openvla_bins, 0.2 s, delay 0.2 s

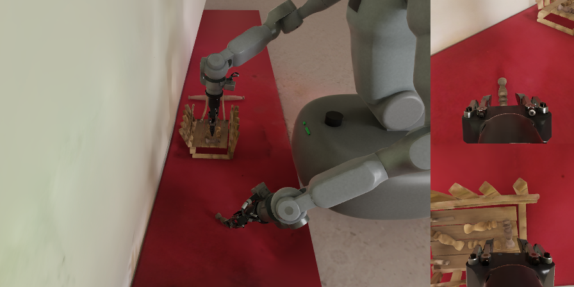R -10 -54 1481, -4 80 60, -12 59 -80, 46. L 52 251 1158, -49 30 82, 71 -41 58, 47. Camera 920, 0 -81 -58

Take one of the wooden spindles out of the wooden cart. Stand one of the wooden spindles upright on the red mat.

128 130 129 126 117 118 120 128 128 129 128 128 128 122
